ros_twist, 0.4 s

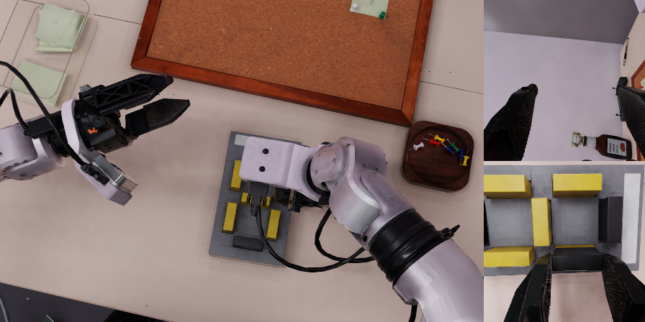R 317 -51 60, 2 39 -92, 100 4 5, 36. L 346 86 220, 50 -85 19, 4 -19 -98, 64. Camera 143 -37 844, 23 5 -97, 23 -97 0

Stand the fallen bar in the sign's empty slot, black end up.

right_twist: {linear: {x: 0.004, y: 0.005, z: -0.026}, angular: {x: -0.08, y: 0.08, z: 0.00}}
right_gripper: {position: 0.025}
left_twist: {linear: {x: 0.000, y: 0.000, z: 0.000}, angular: {x: 0.00, y: 0.00, z: 0.00}}
left_gripper: {position: 0.064}
